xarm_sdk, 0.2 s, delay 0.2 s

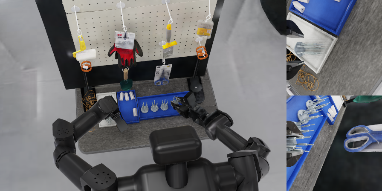R 541 -139 69, 73 50 -47, 57 -82 1, 30. L 517 219 76, 26 15 -95, -48 88 0, 48. Camera -262 144 1761, 45 -6 -89, -14 -99 0
right.set_servo_cartesian([540.7, -139.3, 68.6, 179.3, -62.1, 35.1])
right.set_gripper_position(235)
left.set_servo_cartesian([517.4, 219.2, 76.4, 179.9, 17.5, -151.2])
left.set_gripper_position(383)

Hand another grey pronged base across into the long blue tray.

right.set_servo_cartesian([544.0, -138.9, 43.8, 177.9, -61.7, 36.4])
right.set_gripper_position(0)
left.set_servo_cartesian([525.3, 223.7, 48.2, 179.8, 17.5, -151.2])
left.set_gripper_position(384)
